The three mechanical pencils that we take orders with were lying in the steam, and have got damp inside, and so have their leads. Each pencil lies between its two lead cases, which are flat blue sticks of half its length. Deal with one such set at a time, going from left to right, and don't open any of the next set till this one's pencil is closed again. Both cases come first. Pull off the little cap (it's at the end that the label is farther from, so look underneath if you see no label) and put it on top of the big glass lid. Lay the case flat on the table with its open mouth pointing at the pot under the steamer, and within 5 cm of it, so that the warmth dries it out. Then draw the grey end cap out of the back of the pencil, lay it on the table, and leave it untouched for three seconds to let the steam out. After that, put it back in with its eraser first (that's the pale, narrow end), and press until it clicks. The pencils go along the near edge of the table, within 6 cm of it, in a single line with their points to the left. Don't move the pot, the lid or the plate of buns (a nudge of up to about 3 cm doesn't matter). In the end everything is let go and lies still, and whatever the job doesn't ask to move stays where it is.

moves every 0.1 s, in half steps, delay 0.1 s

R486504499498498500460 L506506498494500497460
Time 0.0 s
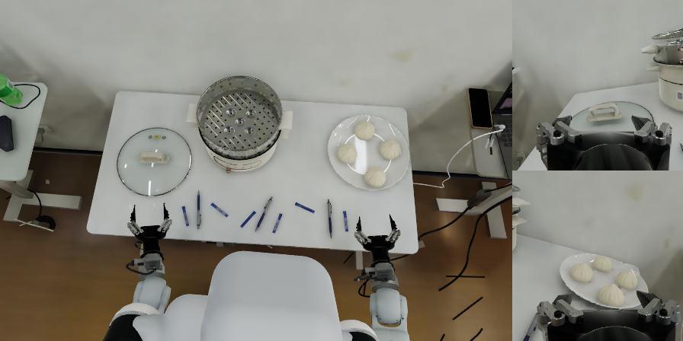C569 R598801328507531595596473502091e577754170 L415807335483523596597523512090e415758179

R474506498494496498460 L512510495485498493460
R427514496484492499460 L531522491462496483460e477502514
R389522495476486498465 L547534486442494473465e479524534
R359520498474480500477 L564522493437494471477
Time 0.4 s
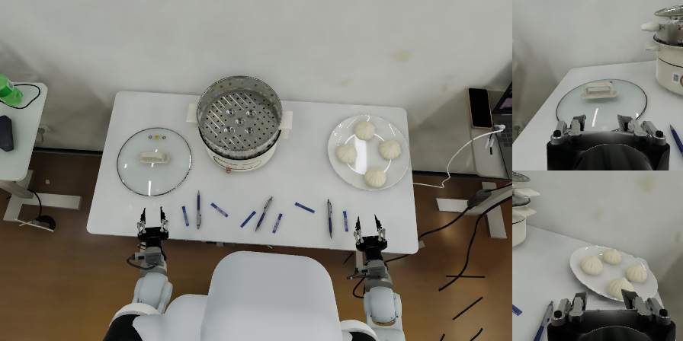C569 R589805326504540592596473507044e577754170 L419814332483546587598516510045e413759182

R356520500474478500488 L562522497435490469488
R352518502476478500500 L562526499431484470500e270500752
R352518502476476500500 L562554477410486473500e282488799
R350518502478476502500 L571576456387484473500e347494830
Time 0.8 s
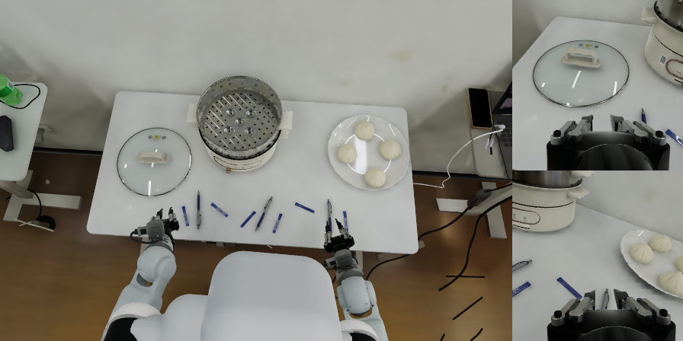C569 R561812324493558581593476526027e583757177 L430817333491572568599499515028e401767201

R356518500478474502500 L569584442369484475500e335424887
R408506506488484503500e718440685 L545564442386490485500e357406835
R418518499481478492500e709426742 L515550439393492495500e379378809
R393526497477470490500e636446766 L489540439400488502500e408368770
